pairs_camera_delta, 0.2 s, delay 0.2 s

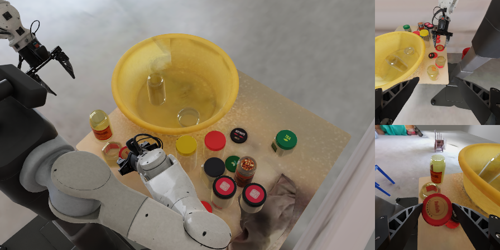R -195 102 1262, -49 -11 87, 75 -57 35, 66. L -411 -136 1222, 54 73 43, -59 69 -42, 81. Camera 1248, 0 -52 -85

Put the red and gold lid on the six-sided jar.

R: position x=-62 y=-28 z=+29 rotation rx=-0.1 ry=-0.2 rz=+0.9 grip=-40 | L: position x=+0 y=+0 z=+0 grip=+1
